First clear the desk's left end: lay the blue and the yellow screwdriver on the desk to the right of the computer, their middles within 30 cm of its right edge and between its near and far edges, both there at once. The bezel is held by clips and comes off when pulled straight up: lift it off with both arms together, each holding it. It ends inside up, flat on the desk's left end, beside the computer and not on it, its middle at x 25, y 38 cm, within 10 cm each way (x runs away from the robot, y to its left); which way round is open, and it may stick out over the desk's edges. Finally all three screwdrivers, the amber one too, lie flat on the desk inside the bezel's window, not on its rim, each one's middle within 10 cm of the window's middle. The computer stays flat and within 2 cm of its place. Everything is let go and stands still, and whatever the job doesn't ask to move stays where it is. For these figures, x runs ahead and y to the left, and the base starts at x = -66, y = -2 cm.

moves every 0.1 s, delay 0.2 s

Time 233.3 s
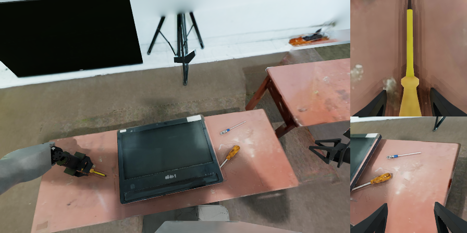C561 R638671314442558557580532550055e636621182 L391725299533594489469500405050e366588238 E500562

L500500500
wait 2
L498501501
L498501501
L498500501
L498500501500500500460
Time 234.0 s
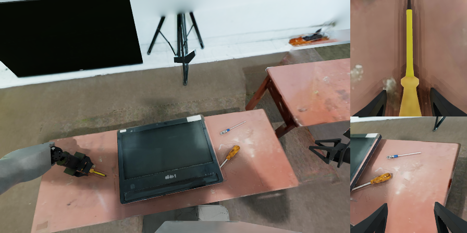C561 R638671314442558557580532550055e636621182 L391725299533594489468500405050e366589238 E500562

L499501501500500500460
L500501500500501500464
L501500500500501500478
L500500500500500500478
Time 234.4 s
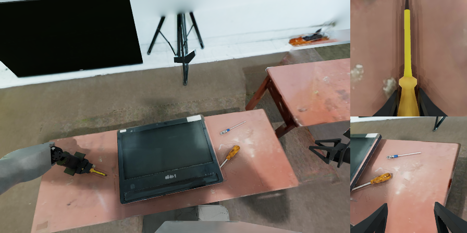C561 R638671314442558557580532550055e636621182 L391725299533594489469500405023e366588238 E500562

L499501500500500500478
L499489500
L500477500
L499458503
L496446508
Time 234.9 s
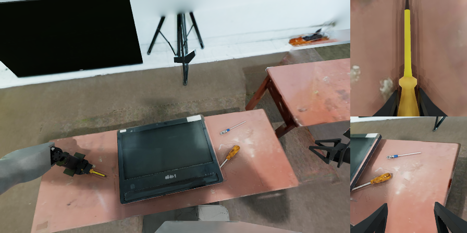C561 R638671314442558557580532550055e636621182 L391724297533594488468499405023e365586236 E500562

L510439518503494498490
L523439524504489498490
L546458529504483496490
L563476532504479495490
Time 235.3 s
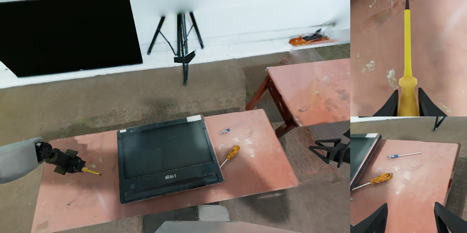C561 R638671314442558557580532550055e636621182 L392705297533594489474498404023e360576231 E500562

L571488533504479494490
L574491531503480494490
L571491532503478494490e510527511
L570491531503478494490e512531510
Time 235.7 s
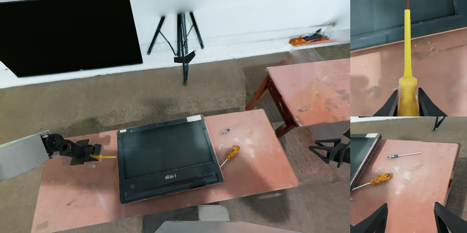C561 R638671314442558557580532550055e636621182 L417695309539592505508502400023e360575232 E500562

L573496525502475494490e515536511
L577503514499476494490
L581502513499479492490
L576497520501479493490
